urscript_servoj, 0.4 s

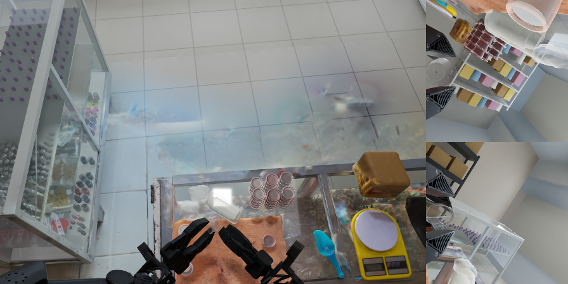R joints -5 -56 62 -128 -82 -28 1, 360 -6 176, 70 71 0, 39 -38 -84, 48. L joints 112 114 58 -129 177 -10 -46, 377 49 153, 71 -71 1, 38 38 84, 43. Camera 75 42 1258, 48 0 -88, 1 -100 1
servoj([-0.0866, -0.9773, 1.0884, -2.2359, -1.4398, -0.4803, 0.0141]) # right
rq_move(137) # right
servoj([1.9483, 1.9916, 1.0139, -2.2588, 3.0809, -0.1697, -0.8082]) # left
rq_move(148) # left

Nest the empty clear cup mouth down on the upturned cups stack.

servoj([-0.1320, -0.8680, 1.0942, -2.1661, -1.4156, -0.4352, -0.0267]) # right
rq_move(136) # right
servoj([1.9498, 1.9911, 1.0150, -2.2584, 3.0800, -0.1697, -0.8075]) # left
rq_move(156) # left
